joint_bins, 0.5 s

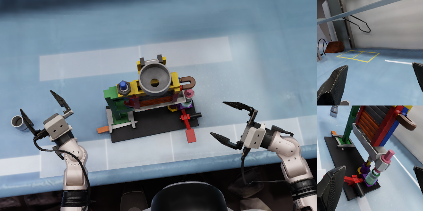R joints 6 -59 1 -9 34 -23 45, 257 -142 170, 53 83 -15, 79 -43 43, 82. L joints -7 35 -1 -4 -23 -1 38, 349 331 163, 84 53 10, 54 -83 -11, 83. Camera 86 37 952, 28 -3 -96, -10 -100 0

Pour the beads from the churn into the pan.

128 128 128 128 128 128 128 252 142 122 147 151 115 124 94 255
